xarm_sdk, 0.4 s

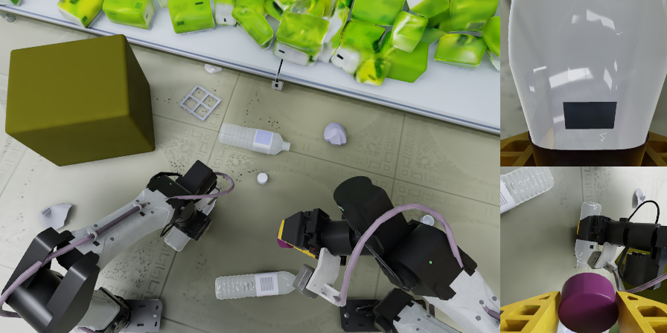R 144 -73 256, 7 72 -69, 25 65 72, 36. L 219 153 24, -1 1 -100, -56 -83 -1, 46. Camera 58 -1 893, 34 0 -94, 0 -100 0
right.set_servo_cartesian([144.2, -72.6, 255.7, 133.8, -7.5, 167.1])
right.set_gripper_position(323)
left.set_servo_cartesian([219.2, 152.9, 24.1, -179.6, 0.7, -34.2])
left.set_gripper_position(418)

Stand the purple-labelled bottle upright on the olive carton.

right.set_servo_cartesian([144.2, -72.5, 255.5, 133.8, -7.5, 167.1])
right.set_gripper_position(202)
left.set_servo_cartesian([211.5, 125.0, 78.6, -185.9, -9.5, -44.5])
left.set_gripper_position(164)
